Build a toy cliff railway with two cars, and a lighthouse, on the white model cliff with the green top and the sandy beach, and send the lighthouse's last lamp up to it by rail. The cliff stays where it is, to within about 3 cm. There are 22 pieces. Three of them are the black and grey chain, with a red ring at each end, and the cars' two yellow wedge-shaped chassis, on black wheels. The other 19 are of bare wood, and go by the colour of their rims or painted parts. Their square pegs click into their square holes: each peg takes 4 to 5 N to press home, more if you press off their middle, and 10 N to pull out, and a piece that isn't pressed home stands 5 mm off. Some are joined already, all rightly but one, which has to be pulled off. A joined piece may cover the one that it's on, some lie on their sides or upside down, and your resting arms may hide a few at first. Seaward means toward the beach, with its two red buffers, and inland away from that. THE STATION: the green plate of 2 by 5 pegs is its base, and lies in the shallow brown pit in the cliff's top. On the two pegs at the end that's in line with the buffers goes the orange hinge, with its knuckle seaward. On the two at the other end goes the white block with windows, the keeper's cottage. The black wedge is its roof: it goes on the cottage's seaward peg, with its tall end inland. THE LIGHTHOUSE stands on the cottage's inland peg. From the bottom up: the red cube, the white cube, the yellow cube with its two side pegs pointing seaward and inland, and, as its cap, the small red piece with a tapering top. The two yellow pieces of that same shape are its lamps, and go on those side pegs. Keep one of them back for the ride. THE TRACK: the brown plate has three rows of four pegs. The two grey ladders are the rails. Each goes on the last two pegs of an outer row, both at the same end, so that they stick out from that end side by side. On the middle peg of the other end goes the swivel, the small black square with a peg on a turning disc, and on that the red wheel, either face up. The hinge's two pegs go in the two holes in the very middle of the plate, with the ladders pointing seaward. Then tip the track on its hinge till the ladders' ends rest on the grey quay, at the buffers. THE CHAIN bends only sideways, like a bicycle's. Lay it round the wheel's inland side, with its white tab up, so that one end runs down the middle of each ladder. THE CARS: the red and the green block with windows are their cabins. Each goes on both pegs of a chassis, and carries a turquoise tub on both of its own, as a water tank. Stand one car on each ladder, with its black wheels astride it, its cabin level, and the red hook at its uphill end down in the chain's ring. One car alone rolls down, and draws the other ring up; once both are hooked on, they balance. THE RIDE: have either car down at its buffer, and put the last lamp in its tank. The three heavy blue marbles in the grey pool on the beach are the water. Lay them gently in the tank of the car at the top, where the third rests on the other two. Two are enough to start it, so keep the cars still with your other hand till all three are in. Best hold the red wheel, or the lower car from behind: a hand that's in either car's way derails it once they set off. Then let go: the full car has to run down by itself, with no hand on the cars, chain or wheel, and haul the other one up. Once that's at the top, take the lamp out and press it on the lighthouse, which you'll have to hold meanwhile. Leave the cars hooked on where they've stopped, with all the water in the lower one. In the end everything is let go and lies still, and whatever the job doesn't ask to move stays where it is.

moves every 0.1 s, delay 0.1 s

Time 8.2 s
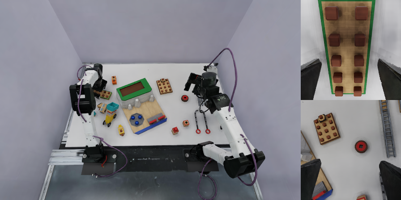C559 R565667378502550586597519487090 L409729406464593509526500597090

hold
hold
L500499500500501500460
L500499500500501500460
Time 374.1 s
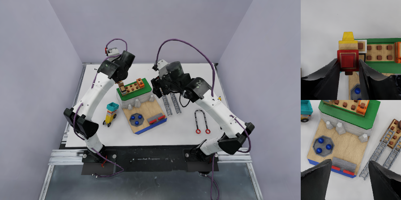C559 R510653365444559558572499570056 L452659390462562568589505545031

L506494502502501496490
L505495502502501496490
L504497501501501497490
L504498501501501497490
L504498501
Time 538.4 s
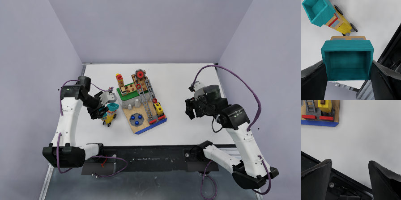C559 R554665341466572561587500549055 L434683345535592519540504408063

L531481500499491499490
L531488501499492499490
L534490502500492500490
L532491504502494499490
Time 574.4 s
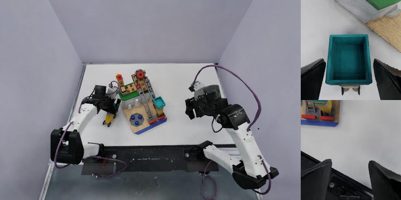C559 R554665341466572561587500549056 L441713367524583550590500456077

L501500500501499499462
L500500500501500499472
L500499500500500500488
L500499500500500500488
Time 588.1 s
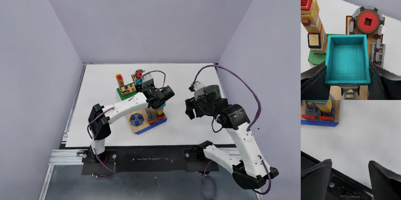C559 R554665341466572561587500549056 L488670381454521586588495548052

L503499500
L504497500
L503498499
L502498499
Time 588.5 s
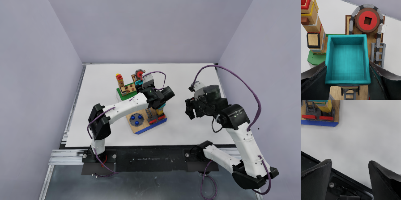C559 R554665341466572561587500549056 L488671381454521587588496547052

L502498499
L502498499
L502498499
L502499499
L502498499
L501498499
L501498499
L501499499
L502499499
L501498499
L502498499
L501498499
L501498499
L502498499
L502498499
L502498499
L501498499
L501498499
L501498499
L501498499
L502498499501501500490
L502498499
L502498499
L501497499
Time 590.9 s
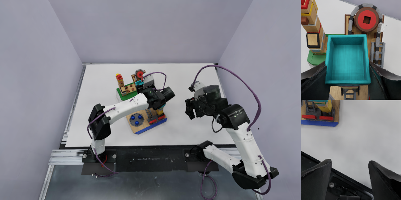C559 R554665341466572561587500549056 L488671381455520587588496547052

L501497499
L500497499
L500497499
L500497499
L500497499
L500497499
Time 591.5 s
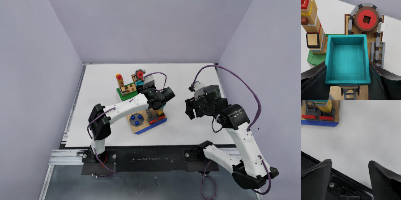C559 R554665341466572561587500549056 L489671381455520587588497547052

L500496499
L501496499
L500496499
L500496499
L501496499
L501496499
L501496499
L500496499
L501496499
L500496499
L500496499
L500496499
L500496499
L500496499
L500496499
L500496499
L500496499
L500497499
L500499500500500499490
L500501500500500500490
L501504501499500501490
L502507501
L503510502498500503490
L503513502498500503490
L504513502498500503490
L504516503498500504490
L505518503497500505490
L505518503497500504490
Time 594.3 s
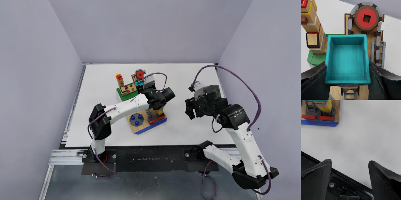C559 R554665341466572561587500549056 L489672381455519587588498547052

L505517503497500504490
L503516504497500503490
L503516504497500503490
L503515504497500503490
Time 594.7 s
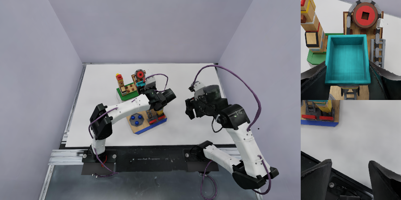C559 R554665341466572561587500549056 L490673381455519587589500546052

L503515503497500502490
L503515503497500502490
L503515503497500502490
L503515504497499502490
L503515504497499502490
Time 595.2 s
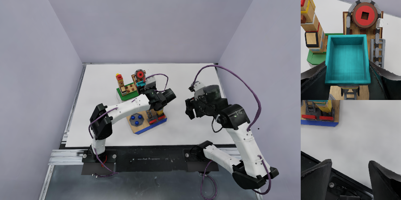C559 R554665341466572561587500549056 L490673381455519587589500546052

L502515504497499502490
L502513503
L501511503
L501511503
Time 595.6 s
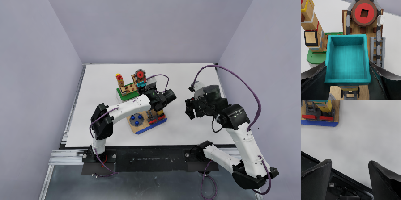C559 R554665341466572561587500549056 L490674381455519587589501546052

L502511504
L502511504
L501511504
L502511504
L502511504
L502511504
L502511504
L502511504
L502511503
L502511504
L501510503
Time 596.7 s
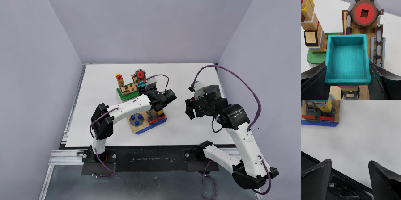C559 R554665341466572561587500549056 L490674381454518587589501546052

L501511503
L501511503
L501511503
L501511503
L502511503497500501490
L502512503497500501490
L502514503497500501490
L502515503497500501490
L503516503496500502490
L503517504496500502490
L503517503496500502490
L503516503496500501490
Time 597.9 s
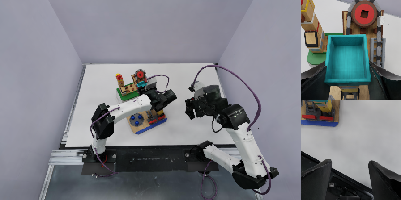C559 R554665341466572561587500549056 L490674381454517587589502546052

L503516503496500501490
L503516503495500501490
L503516503495500501490
L503516503495501501490
L503516502495501501490
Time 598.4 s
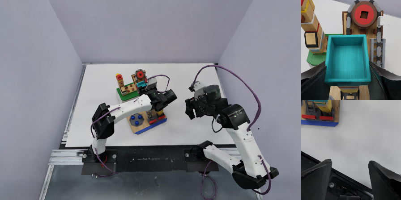C559 R554665341466572561587500549056 L490674381454516587588502547052

L503516502495501500490
L502517502495500500490
L502517502495500500490
L502517502495500500490
L502516502495501500490
L502516502495500500490
L502517502495500500490
L502517502495500500490
L502516502495501500490
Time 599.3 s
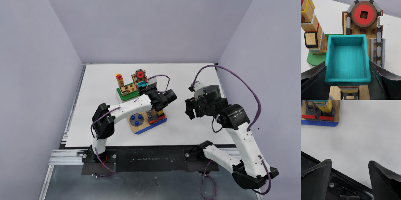C559 R554665341466572561587500549056 L490674381454516587588502547052

L502516502495501500490
L502516502495501500490
L502516502495500500490
L502516502496500500490
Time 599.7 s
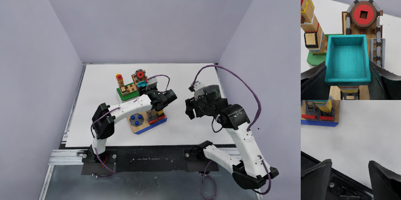C559 R554665341466572561587500549056 L490674381454516587589503546052

L502516502496500500490
L502516502495500500490
L502516502495500500490
L502516502496500500490
L502516502495500500490
L501514501496501499490
L500512501496501499490
L499506500497501497490
L497501499498501495490
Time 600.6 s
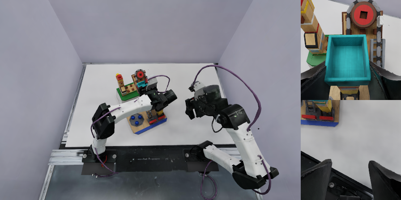C559 R554665341466572561587500549056 L490674381454515587588503547052

L496495498499501494490
L494490498500501493490
L494488498500502493490
L495487498500502493490
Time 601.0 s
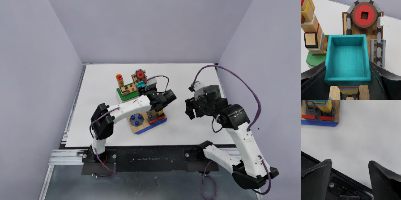C559 R554665341466572561587500549056 L490674381454515587588501547052

L496487498500502493490
L497488499499501495490
L497492499499501496490
L497494499499501497490
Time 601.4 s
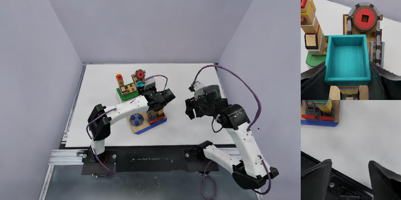C559 R554665341466572561587500549056 L489672381455515588589498546052

L497494499499501497490
L497494499499501497490
L497493499499501496490
L497493499499501496490
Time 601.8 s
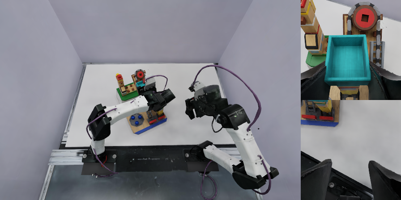C559 R554665341466572561587500549056 L489673381455515588589498546052

L497493499499501496490
L497493499499501496490
L497493499499501496490
L497493499499501496490
L497493499499501496490
L497493499499501497490
L498495499
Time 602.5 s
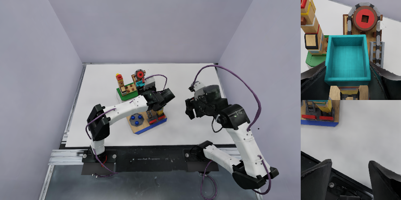C559 R554665341466572561587500549056 L489672381456517588589497545052

hold
L501502500
L501503500
L501503500
